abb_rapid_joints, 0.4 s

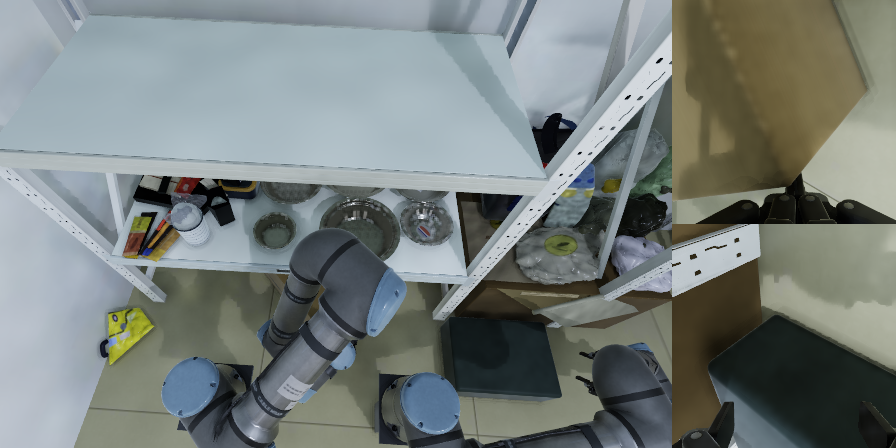R joints -166 -175 -48 -81 130 -11, 199 -901 -290, 52 57 -64, -78 1 -63, 87. L joints -133 -149 -146 31 120 30, 237 25 -196, 41 29 -86, -85 -23 -48, 1. Camera -88 -47 1029, 52 2 -85, 6 -100 2
T_ROB_R: MoveAbsJ [-166.3,-174.8,-47.9,-81.3,129.8,-11.4], vmax, fine, tool0;
T_ROB_R: g_MoveTo 87.0;
T_ROB_L: MoveAbsJ [-133.3,-149.1,-145.6,31.0,119.5,30.4], vmax, fine, tool0;
T_ROB_L: g_MoveTo 0.7;

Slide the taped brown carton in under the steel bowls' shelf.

T_ROB_R: g_MoveTo 87.6;
T_ROB_L: MoveAbsJ [-135.4,-151.1,-144.0,37.5,117.3,33.4], vmax, fine, tool0;
T_ROB_L: g_MoveTo 0.3;
